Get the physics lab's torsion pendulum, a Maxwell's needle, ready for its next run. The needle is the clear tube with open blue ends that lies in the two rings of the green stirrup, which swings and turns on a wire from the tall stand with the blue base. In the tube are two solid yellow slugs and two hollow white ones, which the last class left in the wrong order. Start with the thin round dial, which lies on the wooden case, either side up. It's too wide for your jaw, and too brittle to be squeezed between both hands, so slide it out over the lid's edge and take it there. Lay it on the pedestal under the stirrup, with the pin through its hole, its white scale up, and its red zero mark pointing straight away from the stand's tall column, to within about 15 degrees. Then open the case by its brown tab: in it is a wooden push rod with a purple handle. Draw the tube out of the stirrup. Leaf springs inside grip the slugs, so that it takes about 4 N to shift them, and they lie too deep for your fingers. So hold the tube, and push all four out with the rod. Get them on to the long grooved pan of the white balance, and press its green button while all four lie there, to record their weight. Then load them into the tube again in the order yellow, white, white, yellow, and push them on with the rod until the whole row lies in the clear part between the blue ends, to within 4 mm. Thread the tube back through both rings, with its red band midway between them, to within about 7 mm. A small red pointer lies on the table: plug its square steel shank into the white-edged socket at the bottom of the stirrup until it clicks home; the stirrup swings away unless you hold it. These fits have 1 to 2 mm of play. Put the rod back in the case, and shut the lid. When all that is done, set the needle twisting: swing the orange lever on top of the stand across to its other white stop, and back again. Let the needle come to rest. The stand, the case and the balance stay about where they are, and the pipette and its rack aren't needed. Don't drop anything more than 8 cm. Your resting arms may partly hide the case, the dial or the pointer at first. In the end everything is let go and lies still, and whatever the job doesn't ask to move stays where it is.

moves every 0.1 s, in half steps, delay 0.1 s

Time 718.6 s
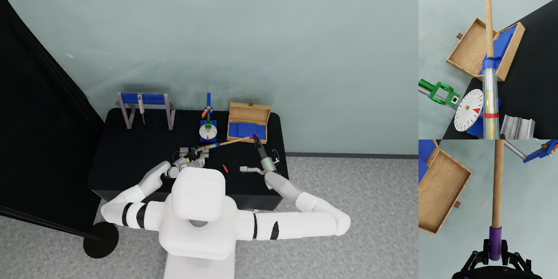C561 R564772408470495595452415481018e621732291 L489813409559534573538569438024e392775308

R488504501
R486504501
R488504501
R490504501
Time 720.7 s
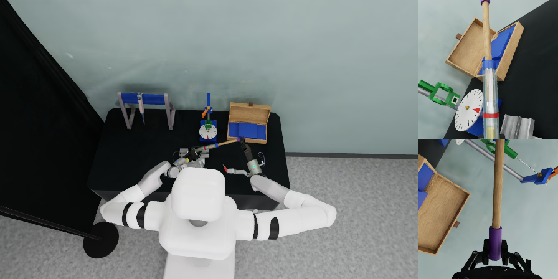C561 R547780409470494595453414480018e616744300 L488813408559535573536570438024e391774308

R446500499 L452494503
R436502498 L444498501
R440510497 L458500500
R450514499 L476500501
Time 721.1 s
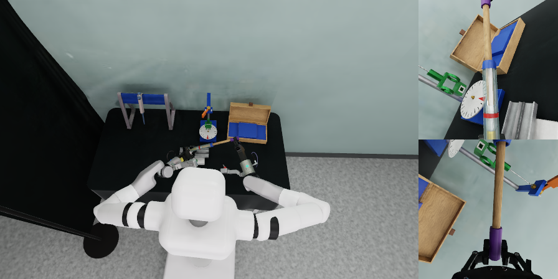C561 R537780409470495595452414480018e613748304 L480812409559535573536570438024e387771306

R458516498 L490500501
R462516498 L494500500
R486512499 L510500499
R510508499 L522502501
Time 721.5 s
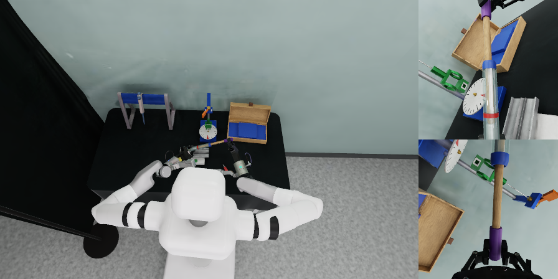C561 R530783409470495595453414480018e610752308 L479812409559534573536570438024e386770306

R542506500e516492469 L546502499
R562504498e522482459 L562502500
R574506498 L572502498
R574504500 L572502498
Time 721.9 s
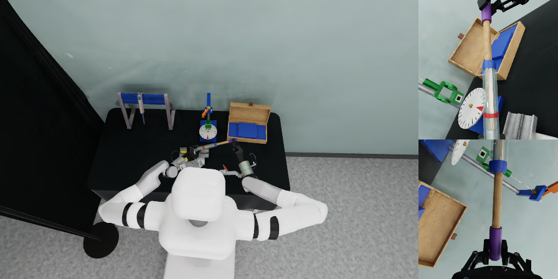C561 R539783408469494595453414480018e613750303 L489812409559534573536570438024e392775308

R574504500 L574502500
R574504500 L574502500
R564510498 L566506500
R556514499 L558510499
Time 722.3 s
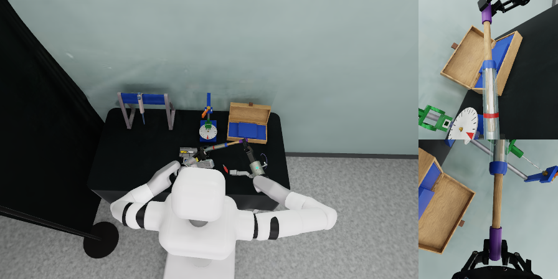C561 R553784408469494595453414480018e617744297 L503811408559534573536570438024e401780312

R526518499 L534512500
R502522500 L518512501
R478522499 L504508504
R468522498 L502504502
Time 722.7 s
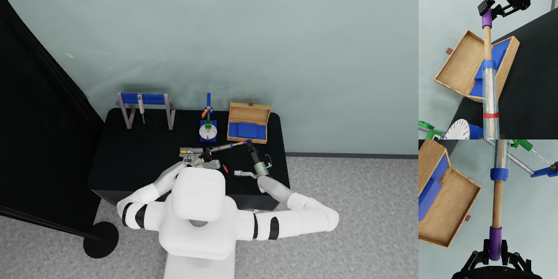C561 R557787409470494595453414480018e617744296 L510813408559535573536569438024e407782314

R470516498 L496500500
R478510499 L492500500
R470502500 L476498501
R458498498 L464496502
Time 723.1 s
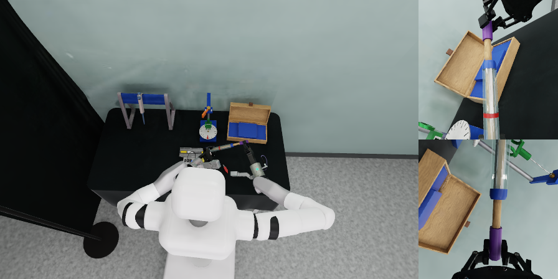C561 R552789409470495595453414480018e615747298 L510812408559534573536570438024e406782314

R448500499 L454498501
R448504499 L452502501
R458504500 L460504502
R466508500 L476502501
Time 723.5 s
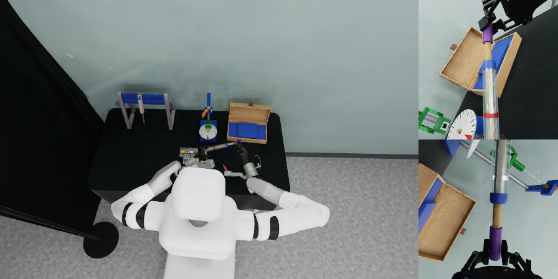C561 R543789409470495595453414480018e613750302 L502812408559534573536570438024e401780312

R470510500 L486504501
R474512499 L490506501
R484506501 L490506501
R488506501 L492506500
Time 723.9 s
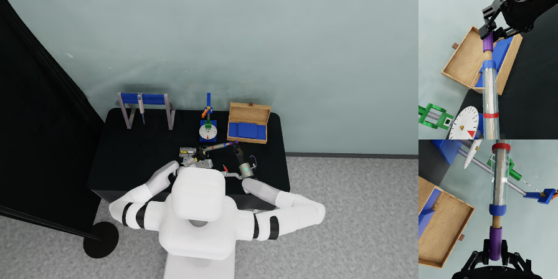C561 R538790409469495595453414480018e611753304 L501811408559534573536570438024e399779311

R488506501 L492506500
R486508501 L494506500
R486508501 L494506500
R490506501 L494506500
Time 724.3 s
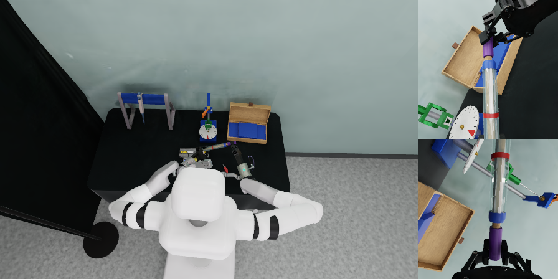C561 R535792409469495595453414480018e610755305 L500811408559534573536570438024e399779311

R494504500 L496504500
R496504500
hold
hold
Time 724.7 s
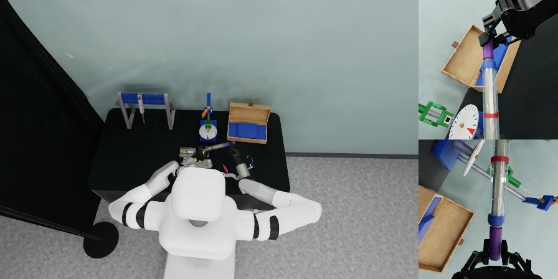C561 R534792409469495595453414480018e609756306 L500812408559535573536570438024e399779311

hold
hold
hold
hold
